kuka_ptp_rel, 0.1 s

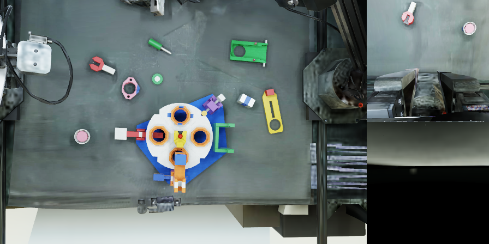R joints -36 48 1 -56 -46 35, 252 115 19, -5 96 -27, -100 -5 1, 37. L joints -2 -36 32 0 89 -3, -7 287 241, 0 -8 -100, -100 0 0, 26. Camera -122 0 852, 3 -6 -100, 0 -100 6

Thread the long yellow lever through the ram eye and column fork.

R: PTP_REL {A1 0.02, A2 -0.01, A3 0.13, A4 0.05, A5 -0.02, A6 -0.07}
R: GRIP(37.9)
L: GRIP(26.0)
